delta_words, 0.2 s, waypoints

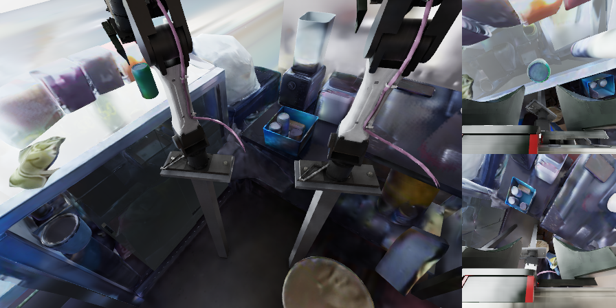R 362 232 648, 9 87 48, 99 -1 -17, 70. L -327 294 716, -29 87 41, 83 1 56, 71. Camera 818, -6 74 67, 100 7 0

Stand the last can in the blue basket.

R right 0 close 1 L left 6 away 3 ccw 1 tipright 1 close 1
